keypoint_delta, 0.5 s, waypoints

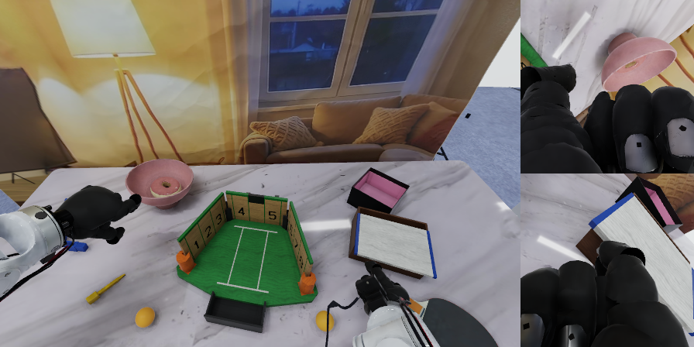R 253 537 248, 5 -1 100, -4 -100 0, 0, tips -42 -125 185, -36 -129 187, -50 -116 104, -25 -109 113, -14 -106 107. L -303 424 300, 14 96 26, 11 -27 95, 32, tips -24 117 209, -10 148 210, -23 116 122, -2 109 119, 11 106 111. Camera 619, -1 69 72, 100 2 0

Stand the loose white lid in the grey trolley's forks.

R499504509509503498510503499t500500500 L500500500501499505500501496t500500500i500500500
